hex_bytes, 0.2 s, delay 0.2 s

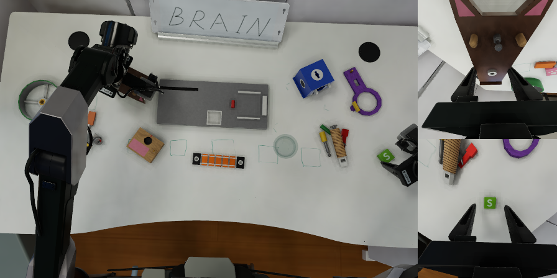R 461 899 109, -24 91 35, 82 0 58, 64. L -237 892 319, -18 94 29, -45 18 -88, 68. Camera 951, 0 99 17, 100 0 0

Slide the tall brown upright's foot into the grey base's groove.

80080080080080080057A8307F87BA89489B67DBA7
